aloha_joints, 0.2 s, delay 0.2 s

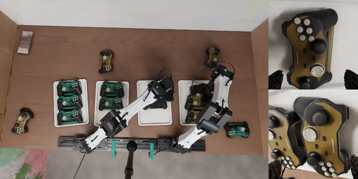R joints -25 122 96 -85 5 -108, 277 -403 93, -37 7 -93, 92 -10 -38, 79. L joints -52 132 116 -72 11 34, 264 -131 96, -11 -16 -98, -99 -7 12, 75. Camera 142 8 1147, 17 -1 -99, 2 -100 1
[-0.913, 2.298, 2.031, -1.250, 0.199, 0.585, 0.82, -0.438, 2.121, 1.671, -1.488, 0.092, -1.893, 0.86]

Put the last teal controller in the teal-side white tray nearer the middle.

[-0.903, 2.253, 2.047, -1.262, 0.191, 0.597, 0.82, -0.550, 1.981, 1.618, -1.448, 0.100, -1.625, 1.00]
